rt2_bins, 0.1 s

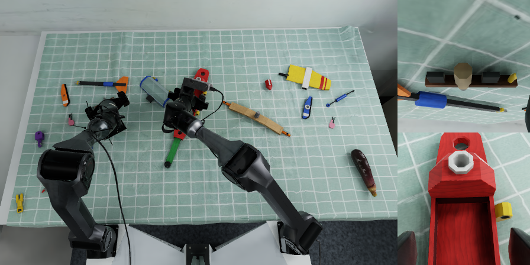R 491 11 54, 69 -24 -69, -34 -94 -1, 65. L 463 331 42, 60 35 -71, -50 87 1, 94. Camera 6 0 928, 36 -1 -93, -2 -100 0

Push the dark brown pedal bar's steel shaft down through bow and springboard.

0 128 128 128 128 128 128 95 131 132 125 129 127 128 22
